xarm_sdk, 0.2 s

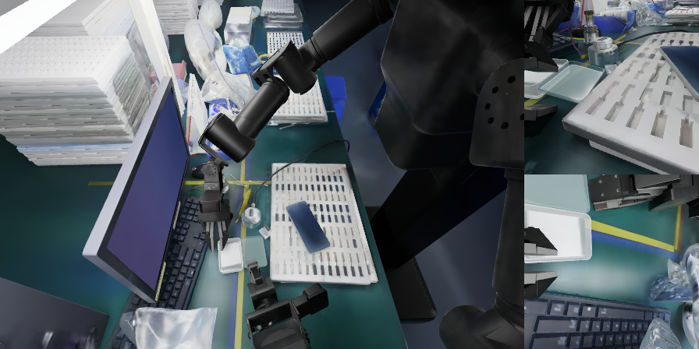R 455 161 39, 0 67 -74, 100 7 6, 18. L 356 232 31, 26 -80 -54, -17 51 -84, 37. Camera 334 431 681, -1 -62 -78, -100 3 -1
right.set_servo_cartesian([454.7, 161.3, 38.6, 175.6, -42.0, 96.7])
right.set_gripper_position(140)
left.set_servo_cartesian([356.1, 232.2, 30.6, -122.8, -0.3, -162.1])
left.set_gripper_position(298)

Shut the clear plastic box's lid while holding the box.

right.set_servo_cartesian([453.9, 160.7, 31.6, 175.7, -41.9, 96.6])
right.set_gripper_position(130)
left.set_servo_cartesian([356.2, 232.2, 29.5, -122.8, -0.3, -162.1])
left.set_gripper_position(289)
